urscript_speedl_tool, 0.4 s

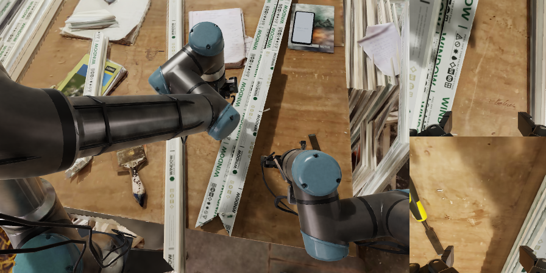R 169 736 253, 5 92 39, -100 1 10, 87. L -32 734 484, 0 98 17, -100 0 5, 88. Camera 866, -8 91 42, 100 9 0

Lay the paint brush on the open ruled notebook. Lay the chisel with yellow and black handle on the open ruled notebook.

speedl(in_tool([0.064, -0.190, 0.018, -0.11, 0.09, -0.27]), a=5) # right
rq_move(0) # right
speedl(in_tool([0.173, 0.220, -0.017, -0.06, 0.00, -0.34]), a=5) # left
rq_move(0) # left
